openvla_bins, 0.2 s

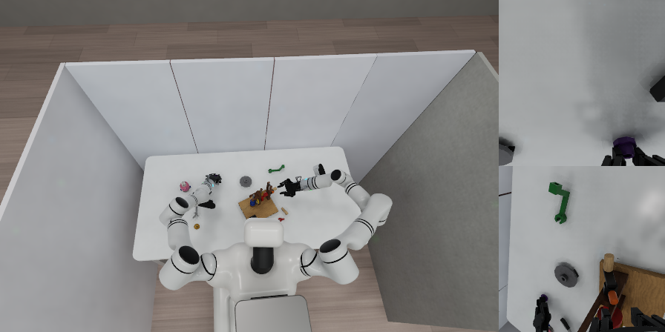R 161 118 1308, -65 21 73, 38 92 7, 29. L -188 57 1486, 15 -27 95, -97 -20 10, 17. Camera 1356, 1 -48 -88

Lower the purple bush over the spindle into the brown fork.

122 118 104 148 122 121 148 128 122 116 128 128 128 0
